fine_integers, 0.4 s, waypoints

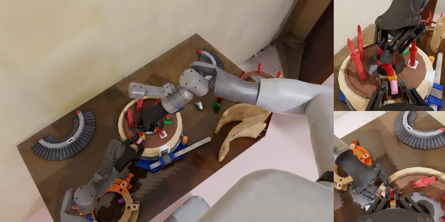R 452 -95 171, 27 71 -65, 86 -48 -17, 8. L 432 -79 113, 28 -93 -26, -96 -29 0, 25. Camera 130 48 901, 37 -31 -88, -65 -76 0
45250,-9451,17096,-21523,-11546,-8480,770,43222,-7945,11343,16390,-12161,12545,2499

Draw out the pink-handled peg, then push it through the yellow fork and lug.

45244,-9450,17095,-21529,-11545,-8488,0,42640,-6305,11743,16421,-12155,12522,2562
